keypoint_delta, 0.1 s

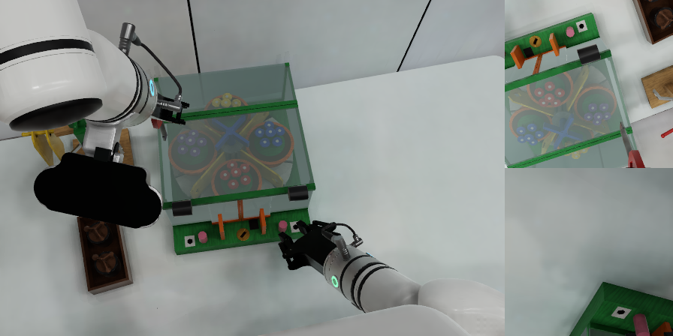R 65 705 221, -35 76 54, -84 0 -55, 26. L -114 493 308, -1 89 45, -98 -10 19, 7. Camera 782, 0 90 43, 100 0 0

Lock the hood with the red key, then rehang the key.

R500499501495501497503501502 L484513528502502495489500499
